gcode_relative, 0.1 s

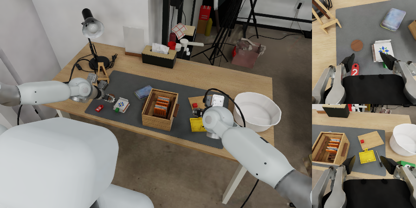R 586 -236 194, 66 8 -74, 12 -99 -1, 75. L 645 301 59, 55 -8 -83, -13 -99 1, 73. Camera -74 -188 968, 63 18 -75, 28 -96 0

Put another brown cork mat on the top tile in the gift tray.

T1 G91 G1 X0.0 Y0.0 Z0.0 A0.0 B0.0 C0.0 S75.3
T2 G91 G1 X2.8 Y5.3 Z-1.0 A0.1 B2.2 C-0.5 S72.3
